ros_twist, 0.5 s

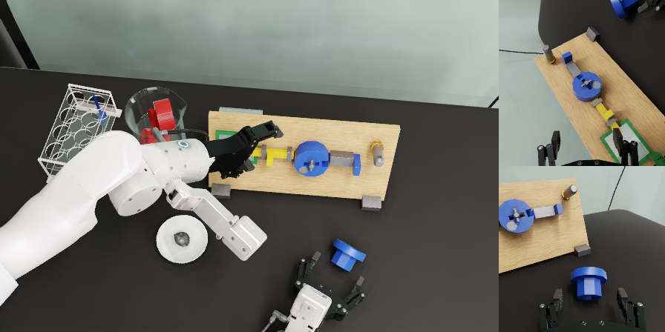R 492 -127 39, 89 -41 -21, -42 -91 1, 70. L 627 12 172, 52 -59 -62, -38 49 -78, 71. Camera 192 -28 1007, 44 6 -90, 13 -99 0

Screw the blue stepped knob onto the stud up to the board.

right_twist: {linear: {x: 0.026, y: -0.011, z: -0.005}, angular: {x: 0.00, y: 0.00, z: 0.00}}
right_gripper: {position: 0.071}
left_twist: {linear: {x: 0.000, y: -0.001, z: 0.000}, angular: {x: 0.00, y: 0.00, z: 0.00}}
left_gripper: {position: 0.071}
